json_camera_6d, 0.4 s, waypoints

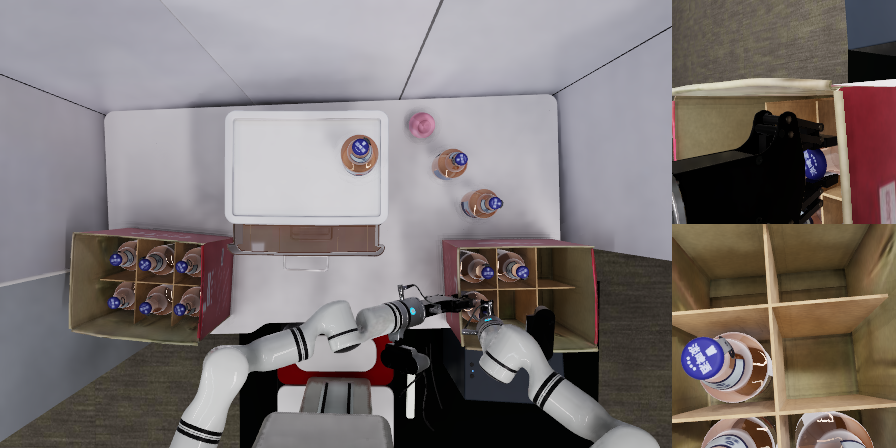R 327 202 1171, 17 -3 98, -1 100 3, 27. L 264 162 1138, 79 -8 61, -61 2 79, 19. Camera 1400, -3 2 -100
{"right": {"position": [0.327, 0.202, 1.171], "rotation": [0.985, 0.018, -0.174, -0.013, 0.999, 0.033], "gripper": 0.027}, "left": {"position": [0.264, 0.162, 1.138], "rotation": [0.078, 0.996, 0.035, -0.614, 0.020, 0.789], "gripper": 0.019}}

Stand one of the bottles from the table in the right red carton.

{"right": {"position": [0.327, 0.204, 1.182], "rotation": [0.985, 0.021, -0.172, -0.016, 0.999, 0.029], "gripper": 0.045}, "left": {"position": [0.263, 0.162, 1.139], "rotation": [0.075, 0.997, 0.030, -0.618, 0.023, 0.786], "gripper": 0.000}}
